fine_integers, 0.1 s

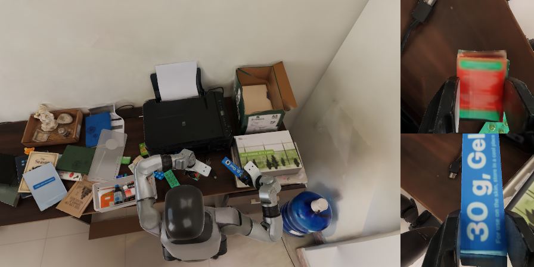R 212 -242 149, 52 48 -71, 68 -74 -1, 31. L 248 -31 108, -10 -18 -98, -86 51 0, 31. Camera -158 -34 1131, 52 -3 -85, -6 -100 0
21227,-24211,14853,-24837,-9662,-10266,3086,24771,-3050,10811,14654,-25741,1569,3092

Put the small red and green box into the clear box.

21236,-24203,14858,-24843,-9649,-10276,0,26266,2239,10700,16264,-25319,739,2408
